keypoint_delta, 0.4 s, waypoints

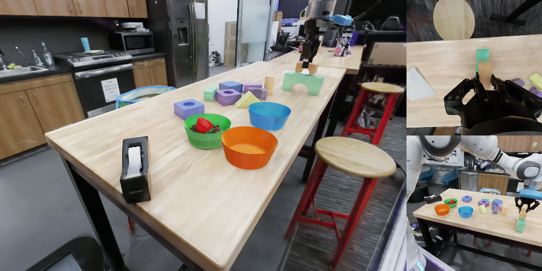R 425 151 856, -1 100 -1, -67 -2 -75, 36. Camera 266, -1 49 87, 100 1 0

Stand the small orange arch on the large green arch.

R498506504480499476527501529
